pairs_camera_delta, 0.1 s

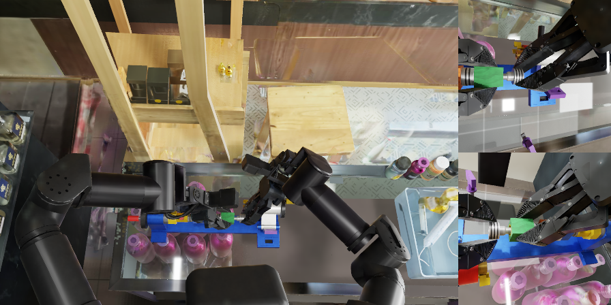R 53 200 1276, -52 69 51, -1 -60 80, 27. L -9 201 1273, 45 35 82, -2 92 -38, 30. Camera 1342, 2 -39 -92

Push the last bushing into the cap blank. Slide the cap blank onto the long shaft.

R: position x=-3 y=+0 z=+0 grip=-27 | L: position x=-2 y=+0 z=+1 rotation rx=+0.0 ry=-0.3 rz=+0.0 grip=-30
